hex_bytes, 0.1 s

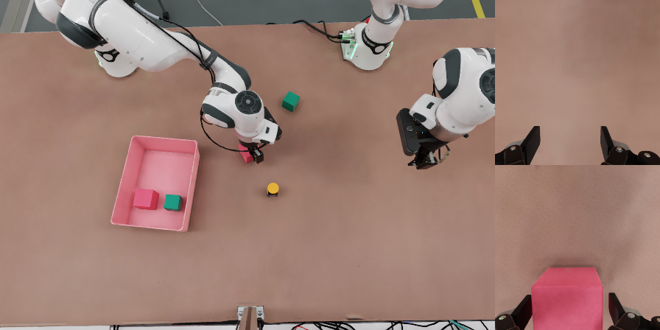R -14 1021 419, 1 100 1, 51 1 -86, 85. L 472 842 333, 0 100 0, -3 0 100, 70. Camera 1054, -2 94 33, 100 2 0

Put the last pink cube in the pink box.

8038038057FF7F47FB7D180080080080080080035C
